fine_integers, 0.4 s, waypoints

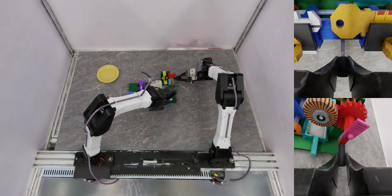R 471 -153 61, 7 97 -23, 86 6 50, 16. L 272 -10 68, 49 4 -87, 7 -100 -1, 20. Camera -160 0 962, 48 4 -88, 2 -100 -3
47077,-15276,6090,-10957,-17838,-14708,1555,27199,-1036,6834,-30108,-1026,-7960,1956

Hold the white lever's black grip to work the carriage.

46985,-15247,6046,-10867,-17786,-14689,0,27645,-520,7998,-29965,-1417,-6592,0
